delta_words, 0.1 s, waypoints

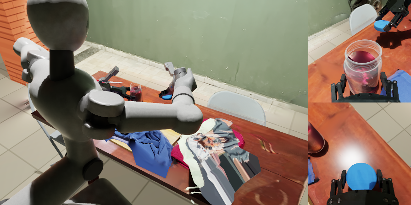R 69 798 1162, -23 77 59, 94 2 34, 61. L -131 820 1209, 93 34 15, 16 0 -99, 69. Camera 891, 0 59 81, 100 0 0

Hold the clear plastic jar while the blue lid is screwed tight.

R left 56 up 39 away 10 tipaway 1 ccw 17 close 15 L right 7 up 1 away 1 tipaway 0 open 1
